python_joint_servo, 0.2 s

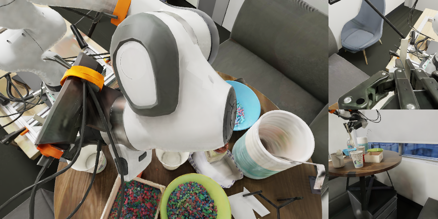R joints 4 12 0 -87 -34 46 -37, 391 -116 256, -75 -45 -48, -52 85 0, 10. Camera 660 -93 651, -30 34 -89, 74 67 1
arm.servo_j([0.076, 0.202, -0.001, -1.522, -0.593, 0.803, -0.651])
arm.gripper.move(0.010)

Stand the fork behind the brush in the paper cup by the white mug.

arm.servo_j([0.069, 0.231, -0.003, -1.490, -0.637, 0.799, -0.717])
arm.gripper.move(0.000)
